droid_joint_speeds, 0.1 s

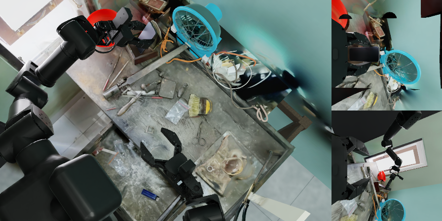R joints -44 -58 86 -117 -60 -10 26, 299 68 189, 0 99 -14, 97 -4 -26, 90. L joints -8 41 13 -108 28 66 -21, 552 408 134, 71 -16 -68, -22 -98 0, 61. Camera 209 -128 1395, 15 19 -97, 78 -63 0

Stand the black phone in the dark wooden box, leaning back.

[0.00, 0.00, 0.00, 0.00, 0.00, 0.00, 0.00, 0.16, 0.00, -0.01, -0.12, 0.14, -0.05, -0.09, -0.01, 0.81]
